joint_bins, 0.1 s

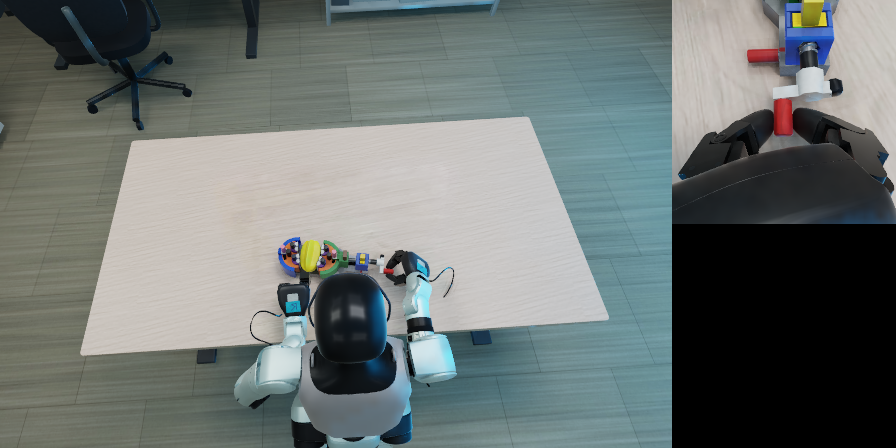R joints -15 -4 -6 1 -52 21 18, 294 -127 40, 11 64 -76, 98 -18 -1, 13, tips -10 72 124, -9 92 122, -47 42 56. L joints -6 31 -44 -9 54 44 45, 261 120 51, 62 -16 -77, 74 -19 64, 0, tips 8 77 122, 8 84 125, 46 40 54. Camera -112 27 1105, 47 -1 -88, -5 -100 -2

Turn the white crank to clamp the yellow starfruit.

128 128 128 125 127 129 130 0 128 128 128 128 128 128 128 128 128 128 128 128 128 128 128 128 0 128 128 128 128 128 128 128 128 128
